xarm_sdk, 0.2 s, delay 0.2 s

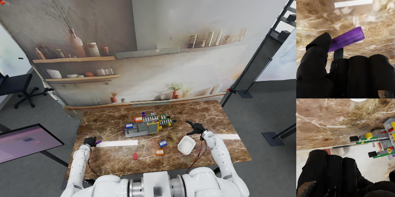R 464 -362 144, 15 80 -58, -98 18 0, 96, tips -48 -73 210, -30 -213 203, -24 -127 100, -12 -129 91, 9 -120 82. L 444 514 40, 14 -31 -94, 91 42 -1, 18, tips -20 129 201, -11 149 190, -28 125 101, -16 122 93, 2 118 86. Camera -85 28 1237, 66 -3 -75, -7 -100 -2
right.set_servo_cartesian([464.2, -361.9, 144.1, 179.9, 54.7, -100.6])
right.set_gripper_position(850)
right.move_thumb(-47.6, -73.4, 210.1)
right.move_index(-30.3, -212.7, 203.0)
right.move_middle(-24.2, -126.9, 99.9)
right.move_ring(-12.4, -128.5, 91.3)
right.move_little(8.7, -120.1, 81.6)
left.set_servo_cartesian([443.8, 513.8, 40.3, -179.4, 19.9, 115.2])
left.set_gripper_position(156)
left.move_thumb(-19.6, 129.4, 201.4)
left.move_index(-10.9, 149.3, 190.4)
left.move_middle(-28.4, 125.4, 100.6)
left.move_ring(-16.2, 122.4, 92.7)
left.move_little(2.3, 117.8, 86.5)

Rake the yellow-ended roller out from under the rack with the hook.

right.set_servo_cartesian([464.4, -361.7, 144.2, 179.9, 54.7, -100.6])
left.set_servo_cartesian([447.9, 496.6, 43.2, -179.0, 20.1, 116.2])
left.set_gripper_position(0)
left.move_thumb(-19.8, 129.6, 201.3)
